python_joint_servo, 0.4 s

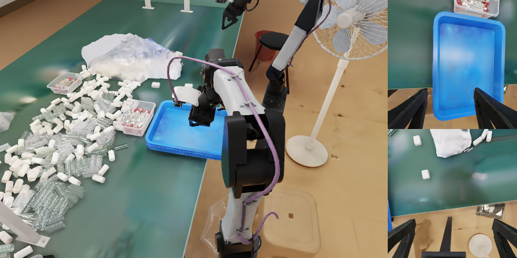R joints -14 75 92 -80 -6 -12, 273 -446 308, 46 0 -89, 0 -100 0, 90. L joints -63 95 88 -62 -20 -72, 224 91 222, 47 -16 -87, 17 -95 26, 54. Camera 21 632 750, 25 -66 -71, -94 -35 0
right.servo_j([-0.238, 1.310, 1.598, -1.396, -0.109, -0.212])
right.gripper.move(0.090)
left.servo_j([-1.098, 1.650, 1.542, -1.077, -0.354, -1.263])
left.gripper.move(0.054)

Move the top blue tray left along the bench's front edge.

left.servo_j([-1.036, 1.604, 1.290, -0.817, -0.307, -1.203])
left.gripper.move(0.053)
